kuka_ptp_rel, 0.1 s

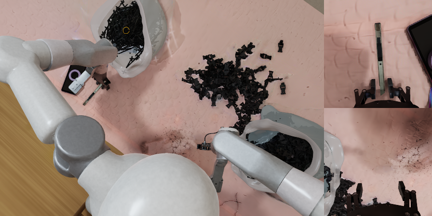R joints 95 26 -120 -116 -25 -30 59, 262 -54 160, 0 0 -100, -58 81 0, 70. L joints -61 74 111 -84 74 -56 -13, 179 472 16, -29 0 -96, -2 100 0, 23. Camera 110 56 1194, 14 12 -98, 66 -75 0

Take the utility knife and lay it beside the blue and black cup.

R: GRIP(70.6)
L: PTP_REL {A1 -0.05, A2 -0.03, A3 -0.05, A4 -0.09, A5 -0.22, A6 -0.03, A7 -0.11}
L: GRIP(23.6)
